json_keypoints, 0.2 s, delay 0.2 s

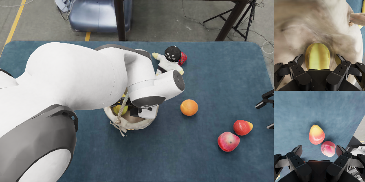R 343 -511 127, -27 42 -87, -96 -11 25, 85. L 395 57 71, 0 61 -79, -5 79 61, 80. Camera 120 -20 859, 41 1 -91, 2 -100 -1
{"right": {"points": [375.4, -561.2, 230.9, 393.5, -505.6, 113.8, 292.9, -516.6, 139.7]}, "left": {"points": [394.7, -16.4, 166.2, 392.8, 96.3, 101.6, 397.3, 17.5, 40.7]}}

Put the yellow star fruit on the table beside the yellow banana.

{"right": {"points": [375.6, -560.4, 232.5, 394.5, -504.4, 115.7, 293.6, -515.5, 140.9]}, "left": {"points": [401.1, -12.9, 155.9, 405.2, 100.2, 91.9, 394.1, 22.0, 30.9]}}
